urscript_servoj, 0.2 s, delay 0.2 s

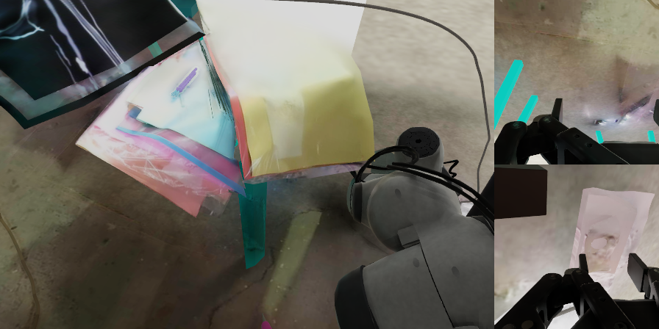R joints -130 -51 137 -100 25 161 89, 756 -191 84, 47 -23 -86, 88 13 45, 45. L joints 4 -37 42 -136 4 129 42, 352 654 398, 50 1 -87, 0 100 2, 87. Camera -31 0 870, 68 22 -70, 32 -95 0
servoj([-2.2637, -0.8884, 2.3934, -1.7457, 0.4281, 2.8061, 1.5499]) # right
rq_move(125) # right
servoj([0.0676, -0.6471, 0.7363, -2.3678, 0.0651, 2.2513, 0.7379]) # left
rq_move(1) # left

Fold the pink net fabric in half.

servoj([-2.2662, -0.9092, 2.3902, -1.7215, 0.4260, 2.7821, 1.5749]) # right
rq_move(126) # right
